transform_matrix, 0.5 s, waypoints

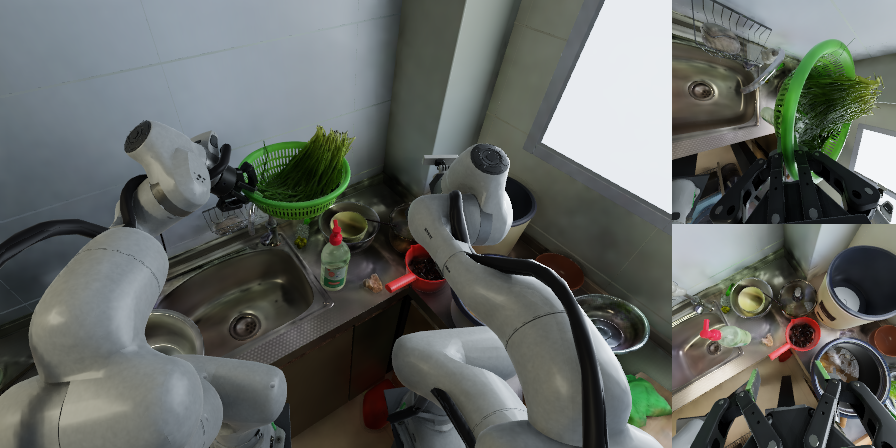R 346 -281 392, 46 1 -89, 2 -100 0, 87. L 437 161 442, 37 -48 -80, 48 -63 61, 17. Camera -316 56 1079, 70 -10 -71, -14 -99 0
right matrix: 0.886 0.017 0.462 0.346 0.014 -1.000 0.010 -0.281 0.463 -0.002 -0.887 0.392; gripper: 0.087
left matrix: 0.793 0.483 0.372 0.437 0.609 -0.632 -0.479 0.161 0.004 0.606 -0.795 0.442; gripper: 0.017

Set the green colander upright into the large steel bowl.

left matrix: 0.810 0.470 0.351 0.308 0.587 -0.644 -0.491 0.305 -0.005 0.604 -0.797 0.419; gripper: 0.000
